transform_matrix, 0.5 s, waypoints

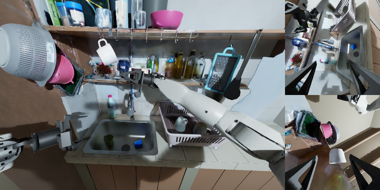R 632 158 610, -29 93 25, -89 -35 28, 89. L 470 303 421, 72 -64 -27, -47 -17 -87, 89. Base. Camera 145 59 742, 90 0 -44, 1 -100 1
right matrix: -0.349 -0.893 -0.286 0.632 0.139 -0.351 0.926 0.158 -0.927 0.283 0.246 0.610; gripper: 0.089
left matrix: -0.509 -0.471 0.721 0.470 -0.752 -0.165 -0.638 0.303 0.420 -0.866 -0.270 0.421; gripper: 0.089
base: 0.000 0.000 0.000

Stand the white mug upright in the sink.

right matrix: -0.345 -0.910 -0.228 0.616 0.176 -0.301 0.937 0.190 -0.922 0.284 0.264 0.675; gripper: 0.090
left matrix: -0.510 -0.472 0.720 0.470 -0.750 -0.166 -0.640 0.303 0.421 -0.866 -0.269 0.421; gripper: 0.090
